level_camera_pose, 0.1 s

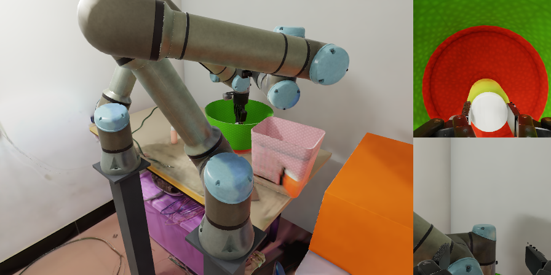R 177 209 915, -6 0 100, 100 -1 6, 87. L 167 556 1168, 0 100 0, -20 0 98, 46. Camera 670, 0 48 88, 100 0 0
R544552479494500600600499506087 L542639542500600500480500598046

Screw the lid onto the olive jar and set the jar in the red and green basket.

R544552479494500600600499506088 L540644542500600500480500598005
